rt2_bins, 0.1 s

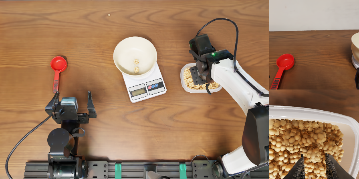R 344 -219 82, 22 -28 -93, 17 -93 32, 26. L 243 255 170, 99 2 -14, 1 -100 -3, 97. Camera 30 51 883, 31 0 -95, -1 -100 -1

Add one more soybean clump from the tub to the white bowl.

0 128 128 126 128 128 128 185 128 128 128 128 128 128 1
